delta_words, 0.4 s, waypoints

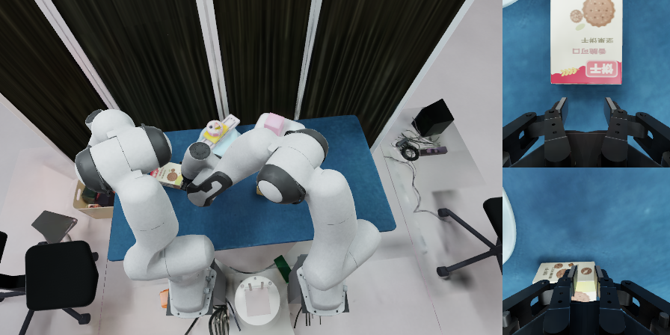R -302 1144 541, -34 93 10, -28 -1 -96, 22. L -502 1146 628, 23 97 -7, -24 -1 -97, 45. Camera 1219, -2 88 47, 100 2 0

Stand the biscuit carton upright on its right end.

R left 1 down 14 away 1 tipaway 0 close 1 L right 1 down 14 near 1 tipaway 0
